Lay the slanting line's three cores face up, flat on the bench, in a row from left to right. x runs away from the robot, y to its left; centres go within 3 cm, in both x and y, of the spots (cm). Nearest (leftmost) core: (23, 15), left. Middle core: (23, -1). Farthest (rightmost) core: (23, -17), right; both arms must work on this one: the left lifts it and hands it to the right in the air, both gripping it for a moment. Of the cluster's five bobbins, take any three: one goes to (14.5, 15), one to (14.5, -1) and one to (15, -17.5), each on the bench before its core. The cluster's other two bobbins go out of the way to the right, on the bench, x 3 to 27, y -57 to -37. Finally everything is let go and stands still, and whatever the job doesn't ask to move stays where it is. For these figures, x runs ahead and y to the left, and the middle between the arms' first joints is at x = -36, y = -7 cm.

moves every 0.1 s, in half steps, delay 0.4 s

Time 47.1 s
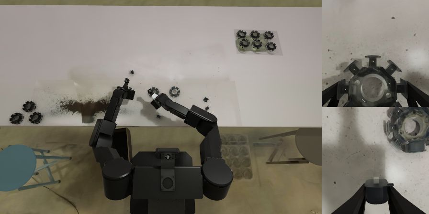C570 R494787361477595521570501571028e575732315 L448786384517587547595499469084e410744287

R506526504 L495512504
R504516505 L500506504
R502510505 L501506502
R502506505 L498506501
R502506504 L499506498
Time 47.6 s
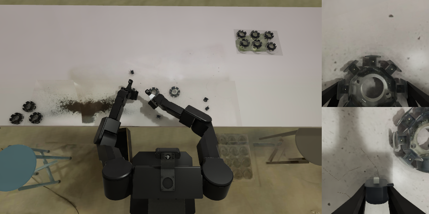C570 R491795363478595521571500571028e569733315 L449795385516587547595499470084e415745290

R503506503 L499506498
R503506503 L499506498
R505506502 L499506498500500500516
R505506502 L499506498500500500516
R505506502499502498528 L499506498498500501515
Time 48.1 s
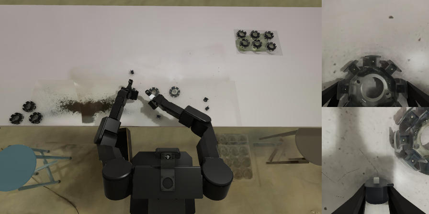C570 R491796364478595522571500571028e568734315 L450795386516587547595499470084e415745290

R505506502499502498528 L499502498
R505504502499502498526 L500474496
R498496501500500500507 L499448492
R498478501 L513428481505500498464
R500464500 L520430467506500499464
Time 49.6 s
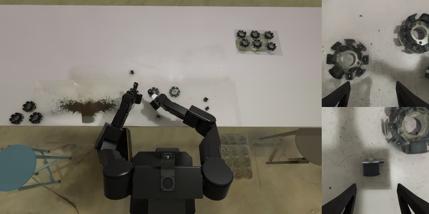C570 R496788361479595522572500569055e576733314 L461780371515587547595500470061e415751282

R536478477506500508500 L539492450
R556474477509502509500 L546486442
R544482487506502504500 L537496455
R535482484507500506500 L544500452498502496500
R533478481508500507500 L545494449e508506499
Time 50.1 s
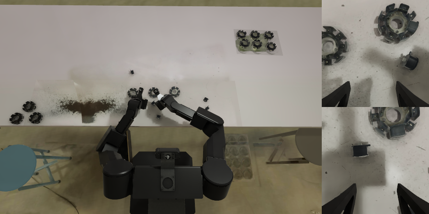C570 R506782358475593527574500568055e588733311 L472777360514587548596500472061e417755279

R557482476508502507500 L563494434e510508498
R544488487504502505500 L542496452500506500500
R537486485505502506500 L538496457
R536484484508502507500 L544500447
R557488476508502507500 L564504432e525516497
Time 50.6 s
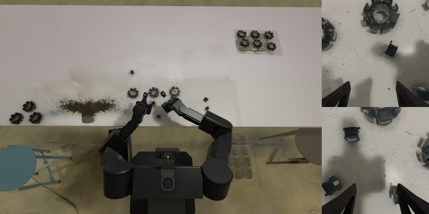C570 R517780355473591532576500565055e599733305 L480777351513587548597500474061e420757277

R546492486 L548502452498504495500e511504506
R526494490 L531502466
R508496494 L527504472
R514500492 L538506468
R521502493501502502500 L537508466
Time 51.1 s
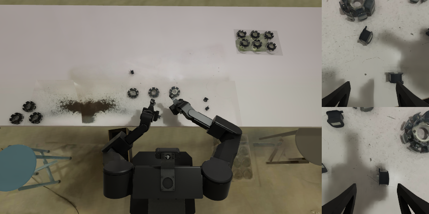C570 R532781352472589537578499562055e611733297 L492778338514587547596500472061e425760277

R518498496 L524510470e508502503
R505500498 L514512483e497494508
R498500501 L506512495
R497504503 L499512503
R497506503 L498514505
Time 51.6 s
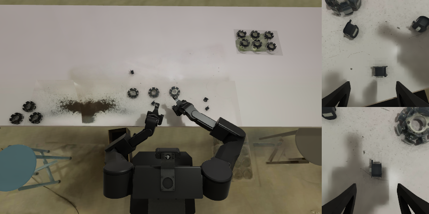C570 R534782351471588538578499562055e614733294 L498779333513587547597500474061e428761277

R499510503 L499518503
R497510503 L498520501e492490512
R497506503 L497516499e490486518
L495504502
L486498508
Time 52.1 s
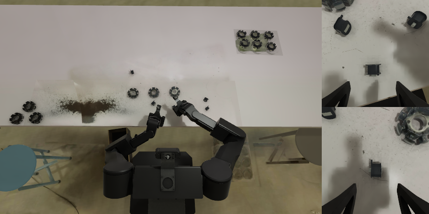C570 R534783352470587538578499563055e614733293 L500781333514586549596500473061e429761278

L489500505
L490502502
L491502504
L493500503
L495500502
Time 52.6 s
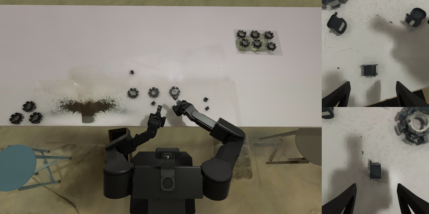C570 R533784352470587538578500563055e614734294 L501783332515587547596499472061e429760279

hold
hold
hold
hold
hold
R495512502 L502512504500496500500
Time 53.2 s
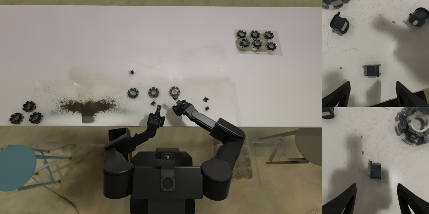C570 R533784352470587538578500563055e613734294 L500783333514587547596499473061e428760279

R492524506 L504522509500494500500
R488534508 L507536510498494501500
R492538506 L510536508
R495532504 L513528505497496499500
R497526503 L510526502e509500505
R499524503 L511524500e505500506
R499520503 L508520499
R501520502 L506514504
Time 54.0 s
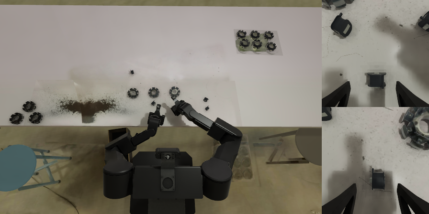C570 R530790354469587538578500563055e610736295 L500788337511586549597501476061e429760280

R499518503 L506514504
R498516501 L506512504
R497514499 L507510501
R500510500 L509508500
R500510500 L511506500
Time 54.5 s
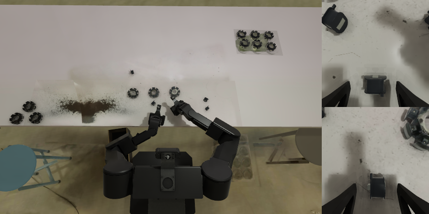C570 R530793356469587539578500562055e609737295 L500793337511587548597501478061e430761280

R501508497 L512504497e503498507
R501506497 L512502497e502498505
R500504496 L509498500
R501504497 L506496504
R501504497 L506496504
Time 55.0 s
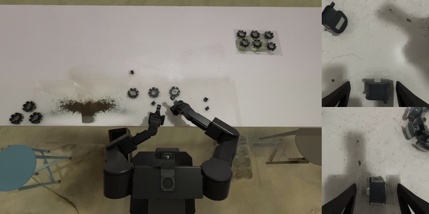C570 R529795356469587538578500562055e608738295 L500795338511587548598500478061e430761280

R501504497 L503496503
L505496502
L505498502
L504498500
hold
hold
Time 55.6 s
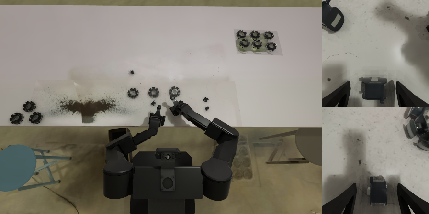C570 R529796356470587538578500563055e607738295 L501795337511587547597500477061e430760280

hold
R500500500500502500460 L500500500500500500460
R500500500500502500460 L500500500500500500460
R499500498501500502460 L500500500500500500460
R497498499501500502476 L500500500500500500470
R500498500500500500476 L500500500500500500470
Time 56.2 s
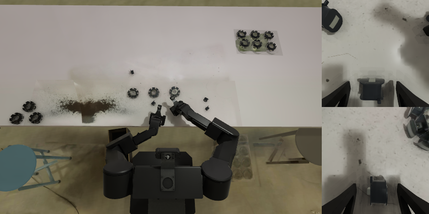C570 R530796356470587538578500562042e607738295 L501795337511587548597500477049e431761280

R500498500500500500476 L500500500500500500470
R500482500 L495474502
R500466500 L491448504
R499448507 L472436521505506498490
R496436511 L450444529505510498490
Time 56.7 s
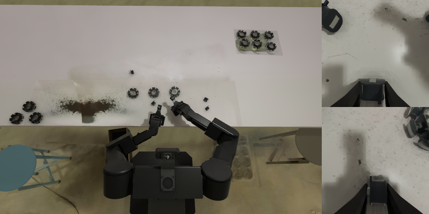C570 R529796356469587539578500562024e608738295 L501795337511587548597500477030e430760281

R501426522506500504490 L426460531503504501490
R506440528506500504490 L424468536503504501490
R507458530 L432476535504506498490e434456504
R510468531 L422482537503504501490e431454498
R511474528 L437488526
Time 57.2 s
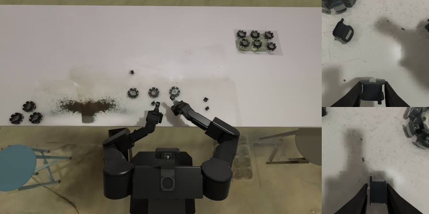C570 R530789356471588537579500562024e608736296 L494786341513588546596500473030e423754284

R514490531 L442492528503502501490
R515506533 L442500528500506500490
R516512536 L414502539502502504490
R513504529 L423500535
R504508523 L432504529499498503490
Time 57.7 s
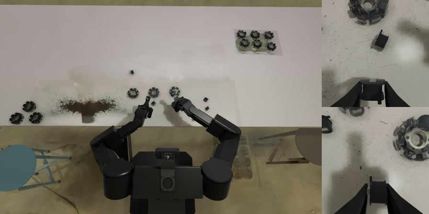C570 R530784360469587537577500563024e609734298 L483782348519587546594498465030e410746284

R499516518 L438510528498504501490
R503526516 L419512539502502504490
R505520511 L424510532
R503518507 L433522526499498503490
R500518504 L445534525498506501490
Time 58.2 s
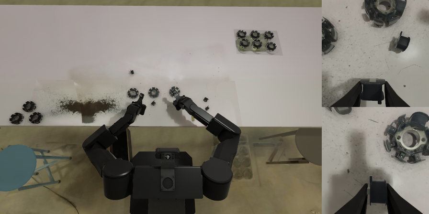C570 R532788364469587539578500563024e608733299 L470783354522587545591498460030e402740281

R498520501 L435538527
R500520500e491514495 L441538520497496503490
R500520500e491514495 L465538509
R498516501 L481534502
R501508506 L489530496
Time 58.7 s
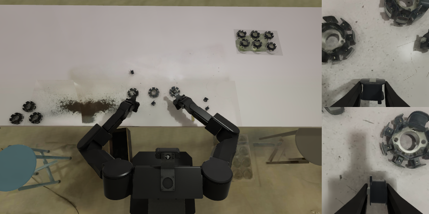C570 R533792366469587539579500562024e607734299 L457788361522587545590499456030e398736280

R501504508 L494522492
R500502504 L499518492
R502502504 L501514493
R502504504 L501514493
R502504504 L503512492
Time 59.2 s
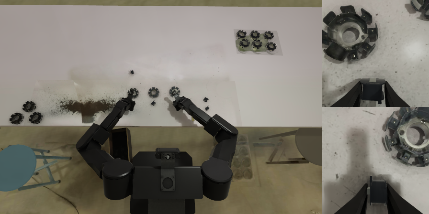C570 R532796366469587538578500562024e606736298 L451793364521586546591500458030e397735280

R502504504 L504512489
R503502501499500498526 L504512489498500501526
R503502501499500498526 L505510491498502501526
R503500503500500500524 L505508491497502499524
R498496501500500500506 L503508492500500500506
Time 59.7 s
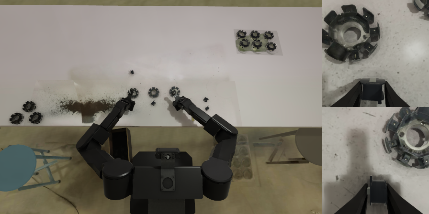C570 R532796366469587539578500562024e605736298 L451793365521586546591500458030e397736280

R501470497 L498482490
R501444493 L498456486
R508410479503496503500 L492414477
R523382472506496504500 L474390466
R517408484509498505500 L474416481e465476470
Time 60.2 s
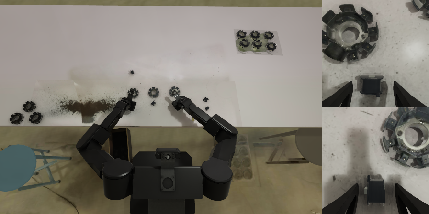C570 R534797366472588537579500561049e607735298 L452794363521587545591500458054e396735279

R498452495507496506500e516496491 L491460495e488496483
R484484494502496504500 L504496498
R486488498
R489492494
R491492495
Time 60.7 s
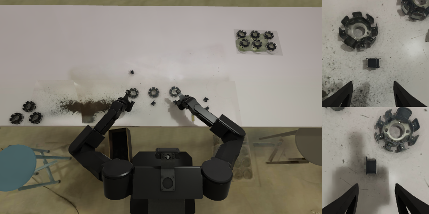C570 R539782362471588538579499561049e613732296 L448778358521586546591500458054e390730275

R493494494
R497496497
hold
hold
hold
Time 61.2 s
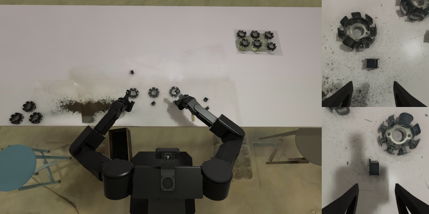C570 R537780362470587538579500562049e613732296 L449779358521587545591500458054e391731275

hold
hold
hold
hold
hold
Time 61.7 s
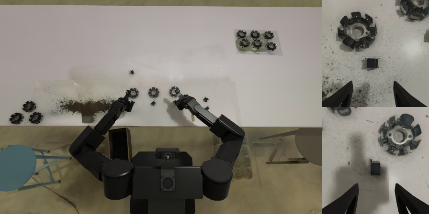C570 R537780362470587538579500562049e613732296 L449779358521587545591500458054e391731275

hold
hold
hold
hold
hold
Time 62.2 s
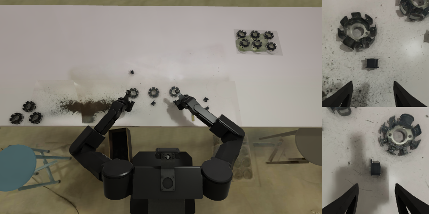C570 R537780362470587538579500562049e613732296 L449779358521586545591500458054e391731275

done
